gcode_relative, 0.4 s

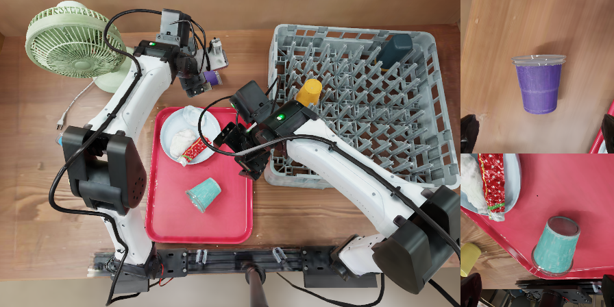R 245 32 158, -6 48 -87, -63 -70 -34, 83. L 508 109 143, 45 -26 -85, -88 -30 -38, 90. Camera 65 30 783, 30 0 -96, -2 -100 -1

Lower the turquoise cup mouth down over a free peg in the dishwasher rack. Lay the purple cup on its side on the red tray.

T1 G91 G1 X-32.6 Y36.5 Z-32.1 A-2.9 B10.9 C-0.8 S83.5
T2 G91 G1 X15.5 Y0.2 Z-16.6 A0.2 B0.9 C-0.8 S90.6
